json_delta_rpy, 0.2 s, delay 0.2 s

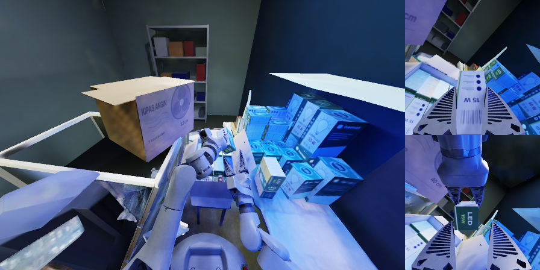R 502 -139 256, 98 4 20, -10 -77 63, 90. L 607 -94 299, 86 -39 -32, -11 -76 64, 70. Base. Camera 51 25 716, 81 0 -58, 0 -100 0

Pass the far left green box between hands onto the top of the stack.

{"right": {"position": {"x": 3.0, "y": 3.3, "z": 3.7}, "rotation": {"roll": -0.8, "pitch": -0.8, "yaw": 0.5}, "grip": 0.77}, "left": {"position": {"x": -3.1, "y": -1.3, "z": 1.6}, "rotation": {"roll": -0.8, "pitch": -0.2, "yaw": 0.1}, "grip": 0.55}}
